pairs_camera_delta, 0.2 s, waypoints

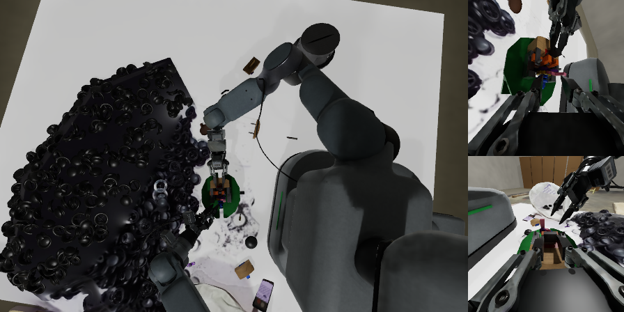R -62 133 967, 4 98 19, -100 6 -7, 26. L -82 212 949, 52 -56 64, 71 -14 -69, 35. Camera 1187, 0 -12 -99

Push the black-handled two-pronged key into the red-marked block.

R: position x=-1 y=+0 z=+5 rotation rx=-0.1 ry=+0.2 rz=+0.3 grip=-26 | L: position x=+0 y=+0 z=+0 grip=+1
